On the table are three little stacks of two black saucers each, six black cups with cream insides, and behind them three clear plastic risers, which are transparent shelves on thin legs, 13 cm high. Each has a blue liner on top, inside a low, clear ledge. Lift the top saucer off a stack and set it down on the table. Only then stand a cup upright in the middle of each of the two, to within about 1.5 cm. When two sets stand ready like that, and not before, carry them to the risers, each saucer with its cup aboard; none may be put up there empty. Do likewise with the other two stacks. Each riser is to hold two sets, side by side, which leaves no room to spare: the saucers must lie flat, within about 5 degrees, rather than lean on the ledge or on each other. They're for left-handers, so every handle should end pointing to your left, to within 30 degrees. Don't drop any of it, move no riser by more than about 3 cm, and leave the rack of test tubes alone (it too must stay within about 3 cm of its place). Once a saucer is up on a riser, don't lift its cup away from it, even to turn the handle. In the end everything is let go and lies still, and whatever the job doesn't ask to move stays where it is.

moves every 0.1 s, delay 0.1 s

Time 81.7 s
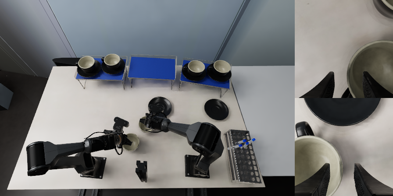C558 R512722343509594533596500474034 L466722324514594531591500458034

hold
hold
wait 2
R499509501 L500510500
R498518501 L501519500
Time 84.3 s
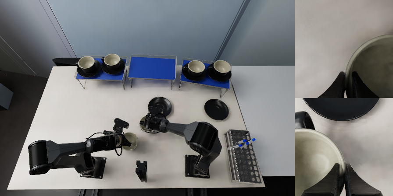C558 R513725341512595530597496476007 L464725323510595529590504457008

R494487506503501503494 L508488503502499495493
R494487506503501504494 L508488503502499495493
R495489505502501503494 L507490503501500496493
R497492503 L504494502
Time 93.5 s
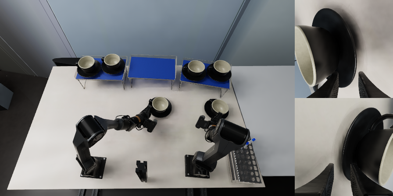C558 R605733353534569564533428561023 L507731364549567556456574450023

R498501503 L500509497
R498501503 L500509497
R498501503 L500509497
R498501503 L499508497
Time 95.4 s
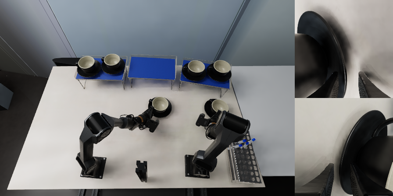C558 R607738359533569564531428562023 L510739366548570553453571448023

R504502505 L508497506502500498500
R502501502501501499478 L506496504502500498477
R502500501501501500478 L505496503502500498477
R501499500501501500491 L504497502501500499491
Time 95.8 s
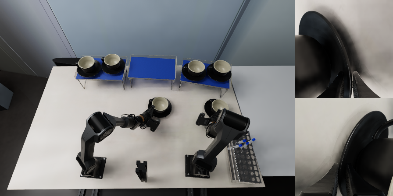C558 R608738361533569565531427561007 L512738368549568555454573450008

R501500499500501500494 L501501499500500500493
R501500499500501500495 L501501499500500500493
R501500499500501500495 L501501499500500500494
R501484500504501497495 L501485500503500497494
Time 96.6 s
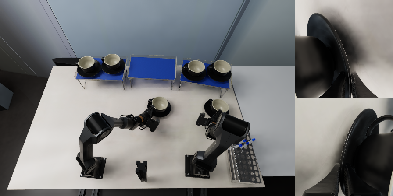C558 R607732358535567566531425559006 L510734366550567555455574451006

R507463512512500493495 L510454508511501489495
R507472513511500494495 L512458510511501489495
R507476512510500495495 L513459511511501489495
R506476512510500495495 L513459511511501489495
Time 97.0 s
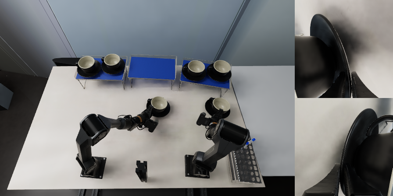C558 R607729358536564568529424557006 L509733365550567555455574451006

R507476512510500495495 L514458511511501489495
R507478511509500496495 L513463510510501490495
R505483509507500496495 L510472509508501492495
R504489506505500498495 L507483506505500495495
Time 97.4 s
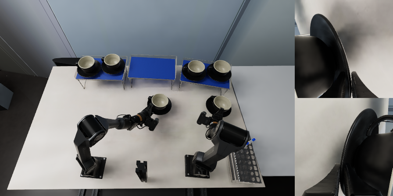C558 R607725360537559572527419553006 L511725367555559560460581457006

R503494504 L503492503
R502497502 L501498501
hold
hold
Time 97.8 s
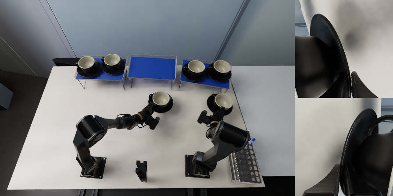C558 R608723361538557573526418550006 L512723368556556561461583459006

hold
hold
hold
hold
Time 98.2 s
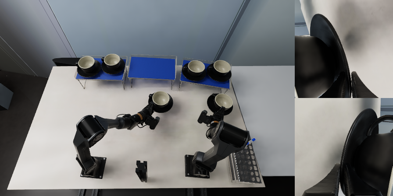C558 R608723361538557573526417550006 L512723368556556561462583459006

L499486501
L498471502
L498467503
R494485491 L492458512501498501495
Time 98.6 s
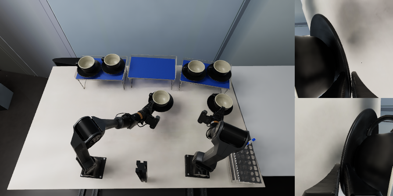C558 R608723361538557573526418550006 L513716368556556561462583459006

R488468483 L485454519501496501495
R481455479 L476456529500493502495
R476452479498498501495 L471459537500490502495
R473459486497495501495 L471470539500490502495
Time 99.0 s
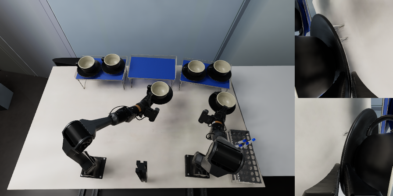C558 R604708356539555574525416548006 L508700376553555565465583458006

R473464493497493501495 L472479537499490502495
R474469498498492501495 L475486533499491502495
R473471506498491501495 L476490534499492502495
R471473512499489501495 L477492537500492502495
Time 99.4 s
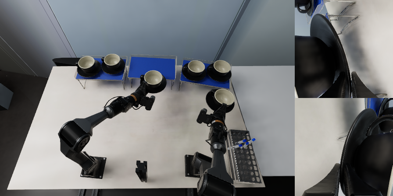C558 R596697354532557576522418552006 L500693387545555570469583454006

R472475514499489500495 L479496537500492502495
R472478518500488499495 L479500538499492501495
R471480522500488500495 L478503540498491502495
R472482523500488500495 L479504539499492502495
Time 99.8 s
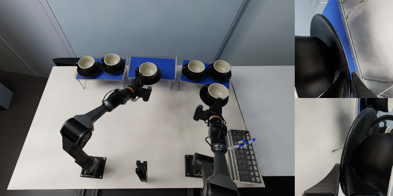C558 R587689359522557579515418555006 L494690399539555574472584453006

R471486527500488500495 L480507540499492502495
R469490530499487500495 L481509542499493502495
R471493530499488500495 L482510539499493501495
R470494532499488500495 L485515535499494502495
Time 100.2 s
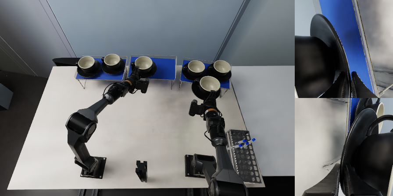C558 R578685367511557581507418557006 L489692412533555577475583451006

R469494534500489500495 L487520531499495501495
R470494533501490500495 L489521527499496501495
R470494535502490501495 L492521520500497501495
R470494537502490500495 L494518515
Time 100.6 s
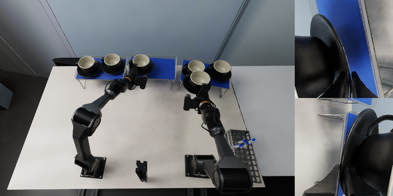C558 R569685376502558581501419558006 L486699419529557577475582448006

R471494536502491500495 L496514512
R470496537502492500495 L496509509
R469497538502492500495 L495507507502499500495
R470498537502492500495 L495506506
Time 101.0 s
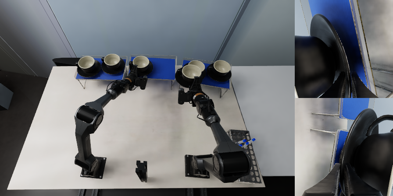C558 R560685387495559581496419558006 L486703421529557577476582449006

R470498537502493500495 L495506505
R471499538502493500495 L494506504
R471500538502494501495 L494507503499499501495
R471501538502494500495 L494508502
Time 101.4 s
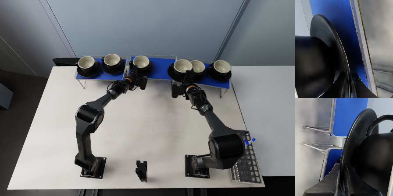C558 R552687399490559580492419558006 L486704422529555578475583450006

R470502539502494501495 L494509501
R471503538502495501495 L493510501498499501495
R472506538503495500495 L494508501
R473509537503496500495 L494506502
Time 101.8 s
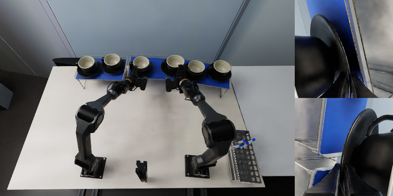C558 R543690410486559579489420558006 L486705422529556578475583450006

R475510535503496501495 L494506502
R478515533502496501495 L494506502499498501514
R480520531502496501495 L494506502499498501511
R484515522502497501495 L494506501498498501507
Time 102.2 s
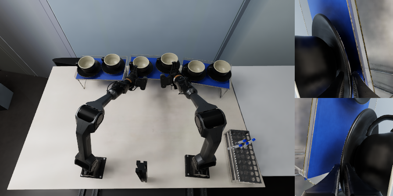C558 R537698421483560579487420558006 L486703423529554579477584452017

R488513514503498500495 L494512497496499502500
R490512510503498501495 L496512494495500502500
R492507508504499501495 L496510491495500502500
R493505505503499501495 L495508488495500502500
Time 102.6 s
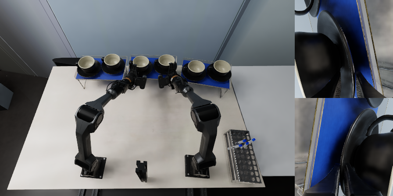C558 R535704424482559578486420558006 L485702423528553580476585452017

R494502503 L494506483495500502500
R494502501 L492505479495500502500
R495505499 L490504473495500502500
R495507498499499499495 L489505468494501502500
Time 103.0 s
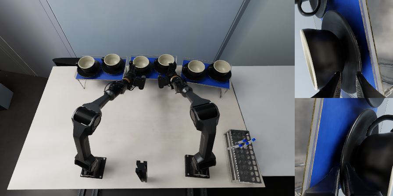C558 R535705425482558579487419556006 L483696419529551581478586454017

R495507497 L488514465492501503500
R495506497 L488520465491501504500
R495506498498499499514 L490522470491501504500
R495506497498499499512 L492523474491501504500
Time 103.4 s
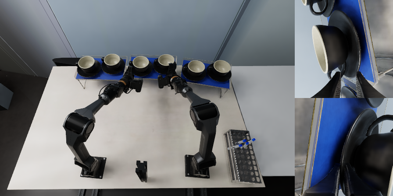C558 R535705425482557580487418556008 L479692410529551581477586454017

R496505494498499499508 L494524478491500504500
R497508489496499499500 L495525480491500503500
R500504478496500499500 L496526482491500503500
R503500468495500499500 L497527482491501504500
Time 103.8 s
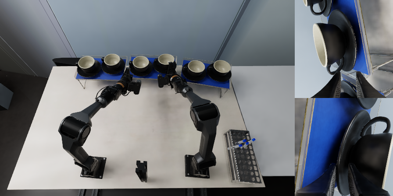C558 R535701425481555581486416553017 L477691407529551581477586454017

R505499459494500499500 L498527482491501504500
R506502454493500499500 L498526482492501504500
R505516463491500498500 L499526485492501504500
R504524467490500498500 L499526485492501504500
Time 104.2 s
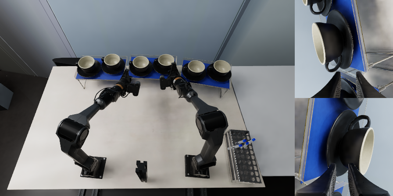C558 R537692415480551584488414550017 L476691404529551581478586453017

R504526468490500498500 L499525484492501504500
R504526469490500498500 L498525482492501504500
R503525472490499498500 L498525482492501504500
R502526475490499498500 L498526482492502504500
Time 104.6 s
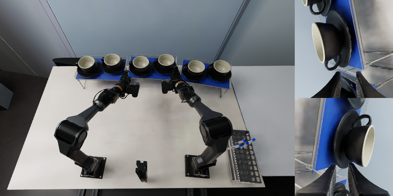C558 R538691408481551584488414550017 L476690402529552581477586453017

R502526475490499498500 L498526482492502504500
R502527475490500498500 L498526482492502504500
R502527475490500498500 L498525483491501503500
R501527479490499498500 L499525485491501503500
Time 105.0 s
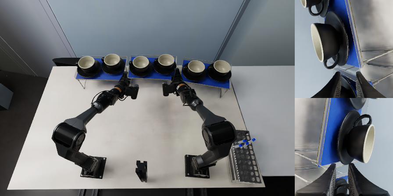C558 R540690403480551584488414550017 L475690399529552581476585454017

R501528481490499498500 L499526485491501503500
R501528481490499498500 L499528485491501504500
R502528480490500498500 L499529484491501504500
R501528483490500498500 L500528486491501504500
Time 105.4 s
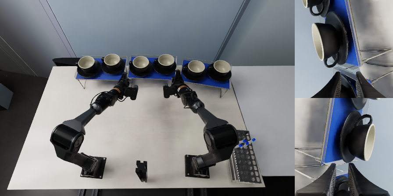C558 R540689401480551584487414550017 L474690397529552581477585453017

R501529483489499498500 L500528487491501504500
R501531483489499498500 L500529487491501504500
R501532482489499498500 L500530486491501504500
R501532484489499498500 L500529487491501504500
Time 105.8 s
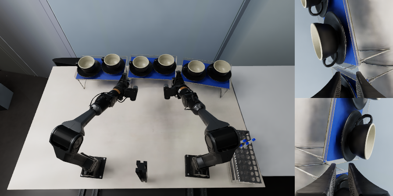C558 R541690399481552583487414550017 L474690396529552580477585453017

R500530486489499498500 L500527489492501504500
R499528488490500498500 L501526490492501504500
R499528488490500498500 L501526490492501504500
R500529488490500498500 L501526490492501504500
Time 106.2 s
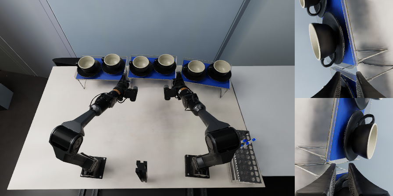C558 R541690398481552583487415550017 L474691396529553580477585452017

R500529488490499498500 L500524492493501504500
R500525490491500498500 L500519494494501503500
R500518493493500499500 L500513497496500502500
R500512497496500499500 L500507499
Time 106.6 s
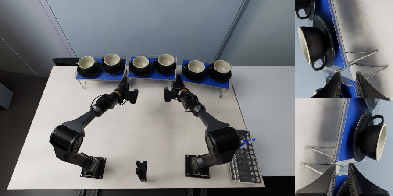C558 R541695395481557580486418556017 L474696393528558577473581448017

R500507499 L500503500
R500503500
hold
hold
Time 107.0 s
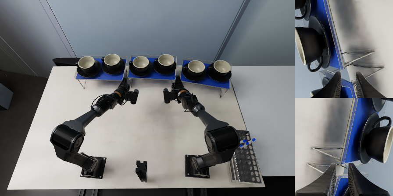C558 R541697395481559578485419557017 L474697393528559576474581447017

hold
hold
hold
hold
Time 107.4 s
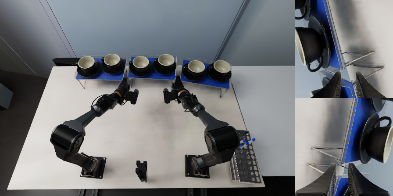C558 R541697395481559578485419557017 L474697393528559576474581447017

hold
hold
hold
hold
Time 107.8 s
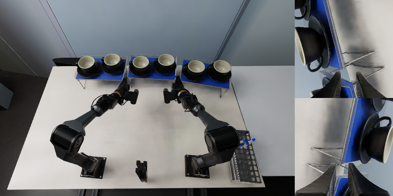C558 R541697395481559578485419557017 L474697393528559576474581447017

hold
hold
hold
hold
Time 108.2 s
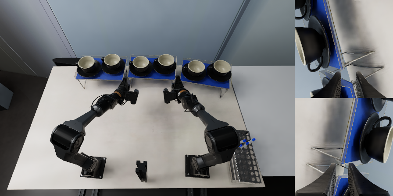C558 R541697395481559578485419557017 L474697393528559576474581447017

done
